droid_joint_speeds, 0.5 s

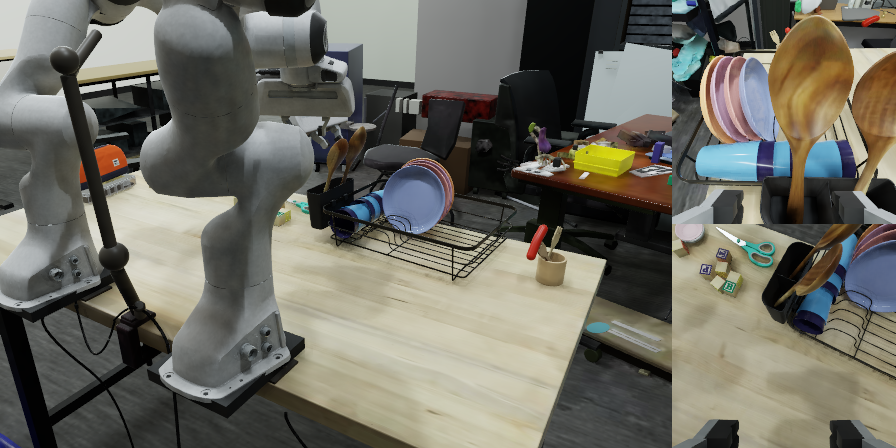R joints 37 -44 -24 -163 -21 130 53, 335 -162 322, 16 6 -99, 37 -93 1, 48. L joints 14 31 -39 -109 -36 140 147, 583 -68 228, -6 -68 -73, -100 7 2, 48. Camera -598 -808 593, 78 48 -39, 52 -85 -1

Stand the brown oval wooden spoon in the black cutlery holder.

[0.00, 0.00, 0.00, 0.00, 0.00, 0.00, 0.00, 0.38, 0.11, -0.05, -0.08, 0.00, 0.05, -0.08, -0.03, 0.38]
